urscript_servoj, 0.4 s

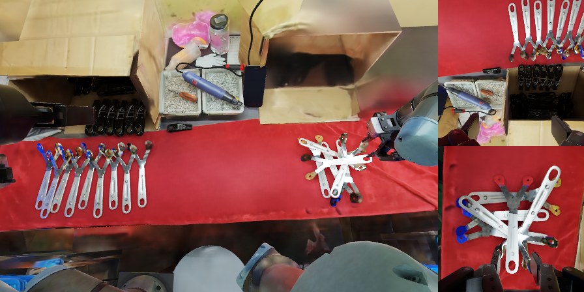R joints 49 -89 115 -117 -91 41, 432 -425 157, 0 -1 -100, 99 14 0, 41. L joints 71 -127 112 -104 -83 -15, 375 273 429, 49 -3 -87, 2 100 -2, 88. Camera 177 -1 788, 37 2 -93, 2 -100 -1
servoj([0.8557, -1.5484, 2.0118, -2.0460, -1.5886, 0.7238]) # right
rq_move(135) # right
servoj([1.2470, -2.2172, 1.9577, -1.8189, -1.4466, -0.2604]) # left
rq_move(0) # left

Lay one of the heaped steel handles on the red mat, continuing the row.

servoj([0.8636, -1.5237, 2.0275, -2.0742, -1.5926, 0.7432]) # right
